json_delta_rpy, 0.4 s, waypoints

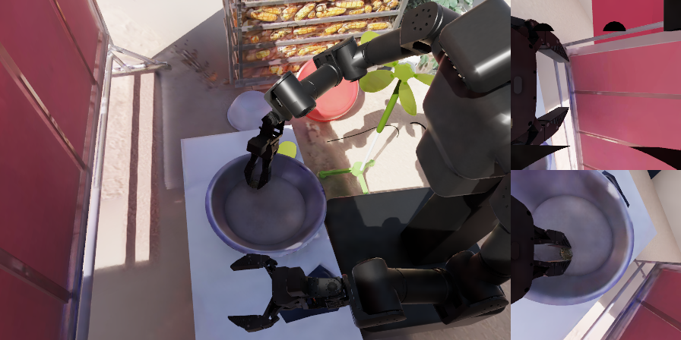R 471 -165 97, 23 33 -91, 81 -59 -1, 31. L 593 246 276, 95 -12 -28, -13 -99 0, 108. Camera 556 480 1081, -8 -58 -81, -99 12 1

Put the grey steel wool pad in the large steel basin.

{"right": {"position": {"x": -7.6, "y": 21.0, "z": -18.0}, "rotation": {"roll": 0.5, "pitch": -0.8, "yaw": 0.0}, "grip": 0.00}}
